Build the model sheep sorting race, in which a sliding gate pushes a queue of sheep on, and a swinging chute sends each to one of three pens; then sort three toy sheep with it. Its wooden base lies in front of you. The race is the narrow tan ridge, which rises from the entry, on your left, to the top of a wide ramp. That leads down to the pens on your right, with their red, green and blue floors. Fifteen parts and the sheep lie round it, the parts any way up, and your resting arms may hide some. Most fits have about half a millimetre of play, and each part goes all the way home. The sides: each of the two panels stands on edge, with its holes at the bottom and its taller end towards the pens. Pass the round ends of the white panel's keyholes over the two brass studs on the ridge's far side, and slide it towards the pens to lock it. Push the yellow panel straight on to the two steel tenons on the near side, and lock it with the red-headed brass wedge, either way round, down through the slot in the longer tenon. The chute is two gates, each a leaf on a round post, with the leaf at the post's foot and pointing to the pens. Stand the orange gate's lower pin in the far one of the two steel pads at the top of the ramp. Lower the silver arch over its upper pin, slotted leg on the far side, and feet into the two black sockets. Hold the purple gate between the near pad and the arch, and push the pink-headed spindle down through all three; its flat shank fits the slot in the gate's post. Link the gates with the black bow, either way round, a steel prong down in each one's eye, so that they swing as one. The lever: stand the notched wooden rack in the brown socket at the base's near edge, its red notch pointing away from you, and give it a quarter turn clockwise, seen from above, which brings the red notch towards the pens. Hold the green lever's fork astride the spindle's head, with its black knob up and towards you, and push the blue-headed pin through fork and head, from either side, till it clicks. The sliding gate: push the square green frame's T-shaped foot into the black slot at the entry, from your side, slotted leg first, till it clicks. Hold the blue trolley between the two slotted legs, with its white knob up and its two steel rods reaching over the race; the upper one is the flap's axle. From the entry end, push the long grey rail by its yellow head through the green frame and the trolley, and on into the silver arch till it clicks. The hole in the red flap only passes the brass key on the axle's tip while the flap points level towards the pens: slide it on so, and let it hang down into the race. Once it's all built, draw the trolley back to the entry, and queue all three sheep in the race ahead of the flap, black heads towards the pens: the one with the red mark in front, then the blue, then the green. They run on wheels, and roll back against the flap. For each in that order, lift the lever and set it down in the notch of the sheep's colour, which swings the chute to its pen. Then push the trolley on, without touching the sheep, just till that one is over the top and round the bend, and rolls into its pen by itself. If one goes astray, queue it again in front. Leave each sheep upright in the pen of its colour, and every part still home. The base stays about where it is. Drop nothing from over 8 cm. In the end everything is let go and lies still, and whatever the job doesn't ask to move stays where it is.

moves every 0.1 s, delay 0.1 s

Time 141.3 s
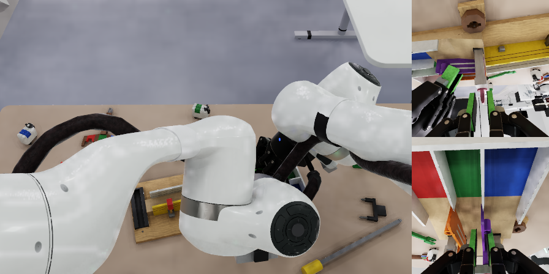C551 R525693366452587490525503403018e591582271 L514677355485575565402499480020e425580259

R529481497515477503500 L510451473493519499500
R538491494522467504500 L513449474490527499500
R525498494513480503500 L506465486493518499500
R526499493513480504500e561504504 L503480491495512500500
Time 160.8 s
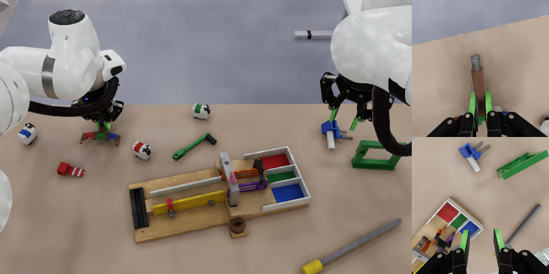C551 R569658380499600499585500447040e597579264 L430703416501600504600500493014e415597301

L500480500
L500496499
L501506500
L501502502
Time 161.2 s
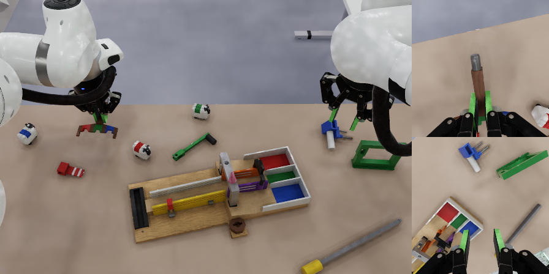C551 R569658380499600499585500447040e597579264 L430698415501600503600500493014e415596299

hold
hold
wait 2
R498499499502492499500 L504498497497495497490
R497498498504484498500 L508496494494490495490
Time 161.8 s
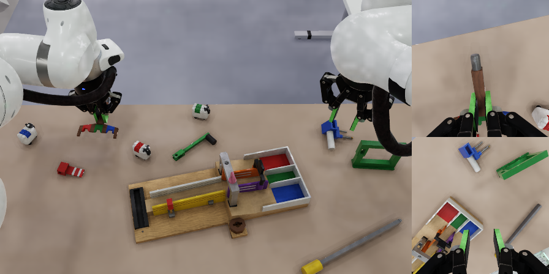C551 R569658380500600499588500452040e595579262 L431698415502600502600498496014e415596299

R490495494508473497500 L524486484490483492490
R485493491510464496500 L537479476487477491490
R480491487512460495500 L547473468486477490490
R479490485511459495500 L546472467487477490490
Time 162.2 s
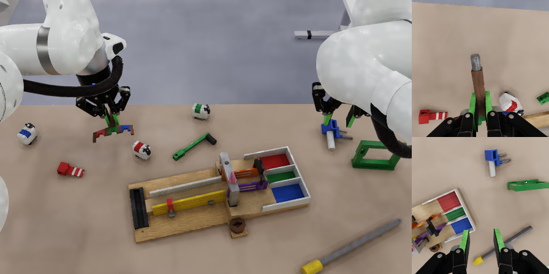C551 R563654377503599514600496501040e589580251 L445690406516598488595488528014e416595298

R478490485511459494495 L546473466488477490490
R477488486511459493495 L547473466488478491490
R474489485512459492493 L548473466488479491490
R474488484512459492500e516502468 L547473467488479491490
